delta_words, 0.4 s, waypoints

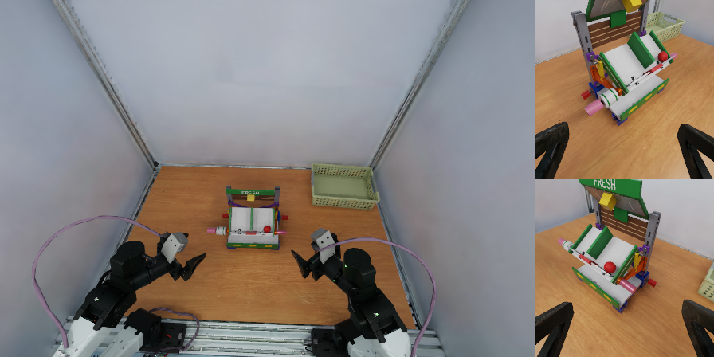R 116 642 270, -55 35 76, 80 -3 60, 91. L -228 666 272, 62 41 66, 73 0 -69, 92. Camera 895, 0 77 63, 100 0 0

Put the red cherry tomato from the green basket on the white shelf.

R left 5 down 26 near 6 tipnear 4 ccw 3 tipright 1 open 1 L right 0 open 1
